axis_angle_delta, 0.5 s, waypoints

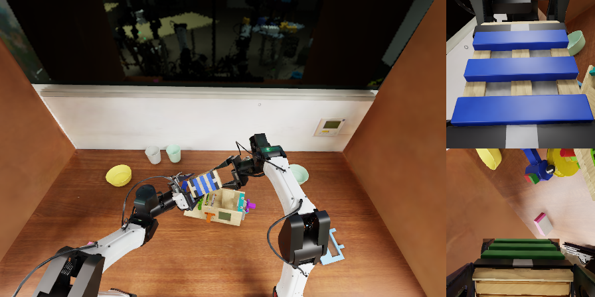R 381 -45 272, 5 85 -52, -61 -39 -69, 65. L 358 44 247, 56 -83 -4, -61 -38 -70, 85. Camera -57 -32 886, 69 -3 -73, -1 -100 3

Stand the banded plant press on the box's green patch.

right position: 0.1 -0.1 -0.1; rotation: -0.59 0.22 -0.78 0.6; gripper: 5.4
left position: -0.8 0.7 -0.4; rotation: 0.45 0.85 -0.26 0.7
